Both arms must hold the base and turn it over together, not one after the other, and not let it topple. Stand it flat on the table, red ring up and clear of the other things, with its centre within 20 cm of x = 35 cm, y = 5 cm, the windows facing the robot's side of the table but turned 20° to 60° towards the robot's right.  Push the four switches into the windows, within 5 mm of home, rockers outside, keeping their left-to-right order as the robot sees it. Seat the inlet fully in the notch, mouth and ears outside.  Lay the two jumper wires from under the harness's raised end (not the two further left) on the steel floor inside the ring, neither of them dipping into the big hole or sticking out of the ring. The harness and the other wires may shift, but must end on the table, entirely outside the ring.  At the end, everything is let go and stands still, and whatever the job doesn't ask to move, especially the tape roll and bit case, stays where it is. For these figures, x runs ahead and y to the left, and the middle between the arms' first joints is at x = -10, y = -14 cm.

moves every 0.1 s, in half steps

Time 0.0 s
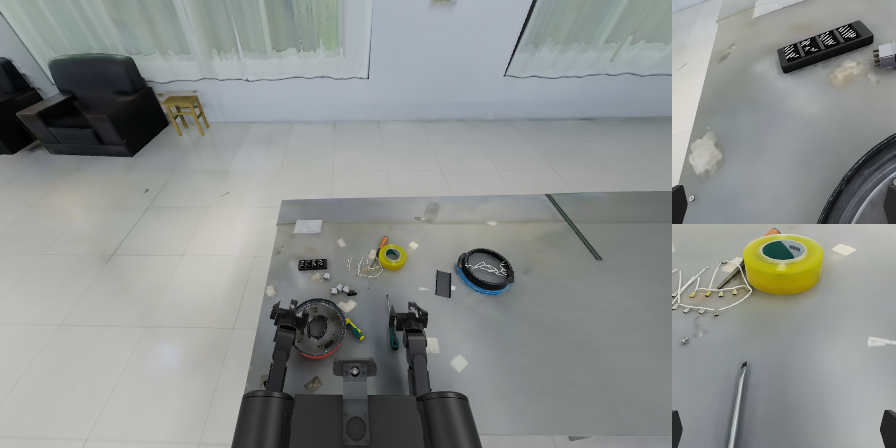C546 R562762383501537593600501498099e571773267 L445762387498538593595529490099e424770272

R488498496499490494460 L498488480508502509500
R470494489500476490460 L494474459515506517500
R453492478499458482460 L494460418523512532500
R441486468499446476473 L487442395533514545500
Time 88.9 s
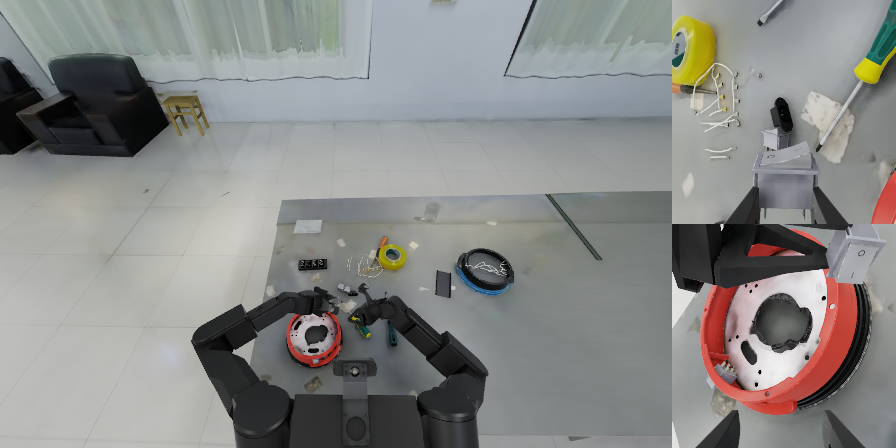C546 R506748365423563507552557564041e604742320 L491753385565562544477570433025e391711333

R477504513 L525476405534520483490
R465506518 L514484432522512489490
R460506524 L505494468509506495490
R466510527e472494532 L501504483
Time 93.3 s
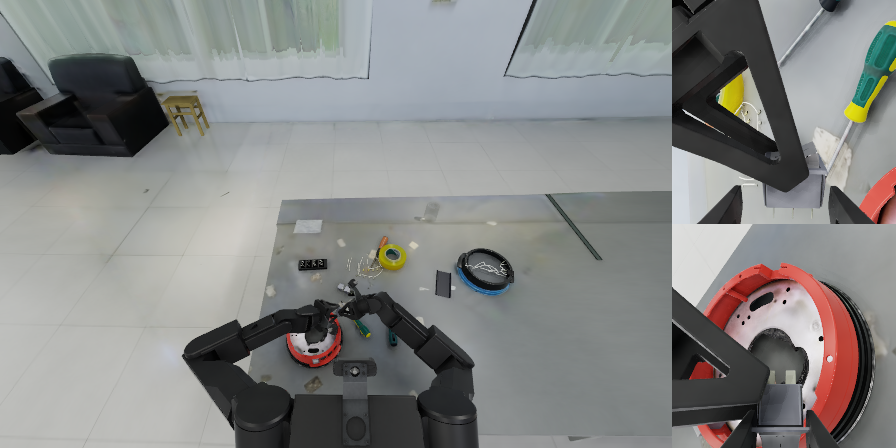C546 R496752373422561509552557563024e596743326 L493750374572551546478580445043e386715325

L480480487
L453464485
L435452489
R505500481508504496490 L425458507
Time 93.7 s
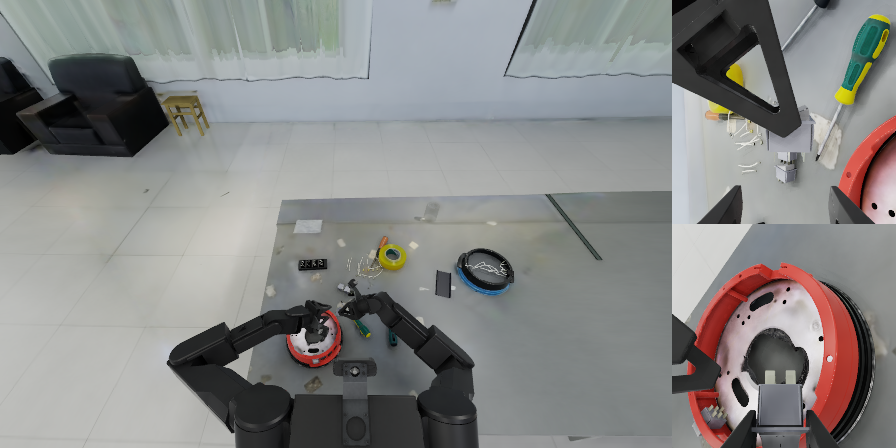C546 R496752373422561509552557563024e596743326 L485746371572552545478580444043e380710320

R508500461516508492490 L433470520
R489516404531514487490 L461492536497500507500
R477540369541520481490 L482504555490502515500
R454544327540512486490 L499508594484506523500
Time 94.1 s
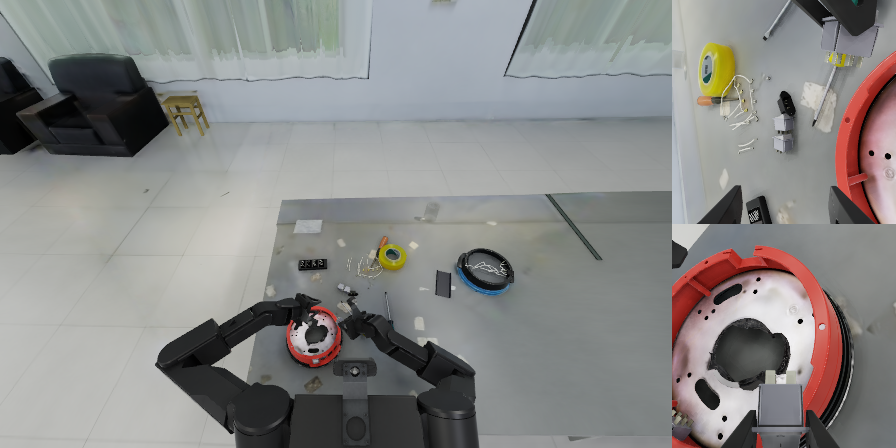C546 R496757364434566536569536563024e596748320 L475744375570558543472577442043e376703317

R448536331541512487490e433584424 L512518617473512530500
R439534333537512489490e407592408 L520524631473512534500
R437544335532514489490 L521532634473508537500
R450560380522508489490 L535550620470508540500e646464624
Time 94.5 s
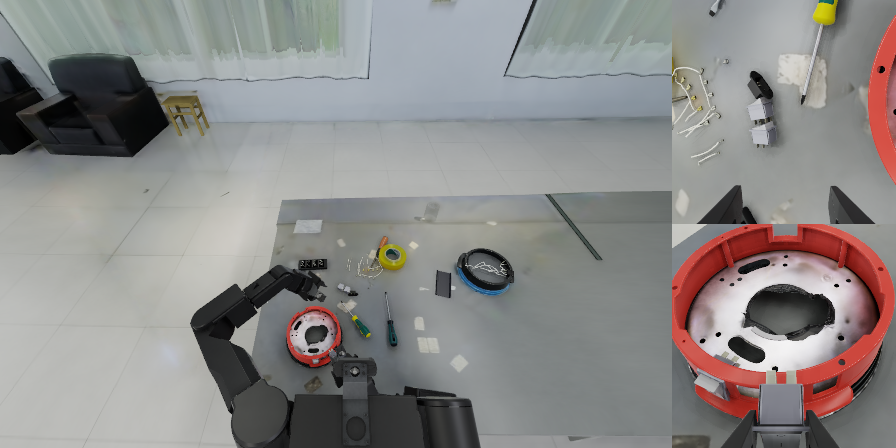C546 R487764332449553568582505558024e580765301 L479751397553583517444550434043e398695343

R462582429510506487490 L544560609469508539500e674454619
R485566493507506488490 L546546583476504527500
R483548518 L523532564486500524500
R489522527e493500505 L498516537493498512500
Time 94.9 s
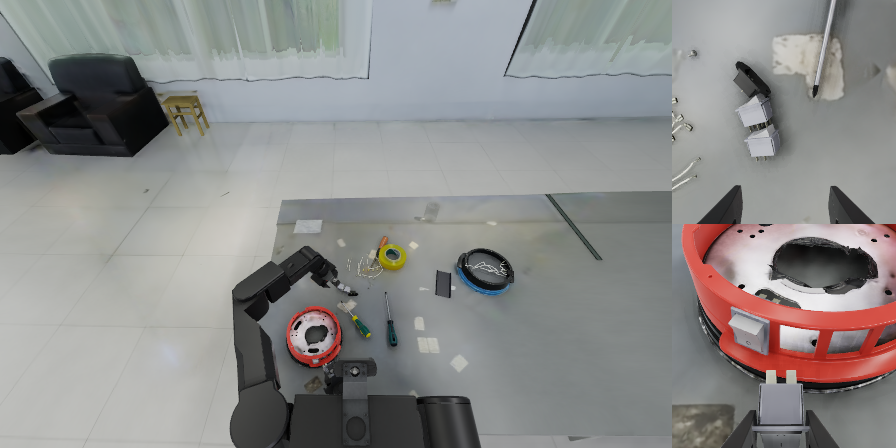C546 R483774327453554570583500556024e576769293 L488758409540592501433530432043e423688359

R492506527e491500505 L491508521497494507500
R496502517 L497500507
R497502507 L501498506
R498502506 L502496504
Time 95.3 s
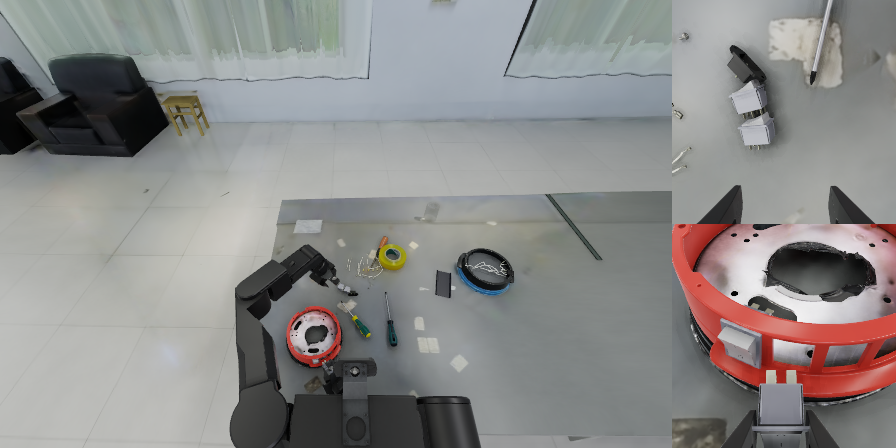C546 R483775330453554570583499556024e575769294 L486760411537593500434527430043e425688359

R498500506 L503496502
R498502506 L503496502
R498500506 L503498502
R499500504 L504500501
R499500504 L506500499
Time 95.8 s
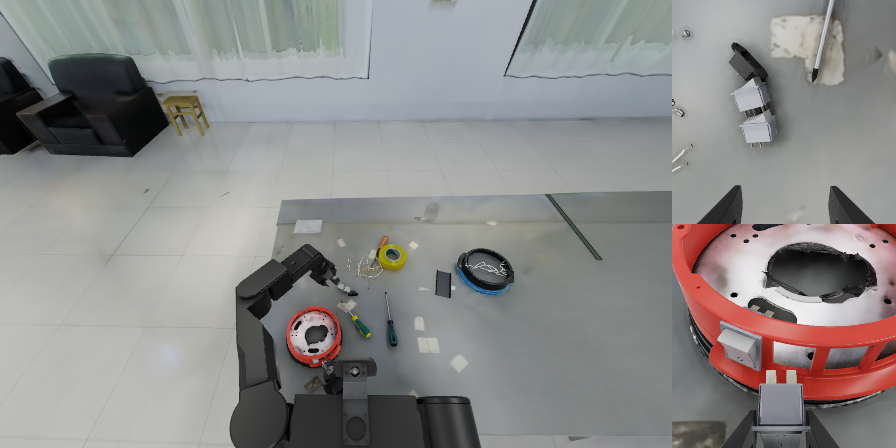C546 R482775330454554570583499556024e575769294 L486759412537593501434527430043e426687360

hold
hold
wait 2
R499496507
R497492513
